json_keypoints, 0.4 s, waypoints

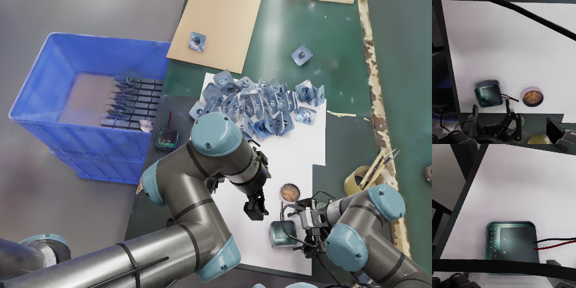R 315 -235 24, -9 41 -91, 98 21 0, 87. L 360 -130 188, 0 -42 -91, 100 0 0, 88. Camera 126 -41 902, 44 7 -89, 15 -99 0
{"right": {"points": [326.0, -283.6, 132.7, 262.8, -245.8, 23.8, 367.5, -223.2, 23.6]}, "left": {"points": [359.8, -80.1, 296.8, 413.5, -130.0, 187.7, 305.9, -130.2, 187.8]}}

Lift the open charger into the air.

{"right": {"points": [325.9, -281.0, 126.2, 262.5, -243.3, 17.4, 367.3, -220.5, 17.1]}}
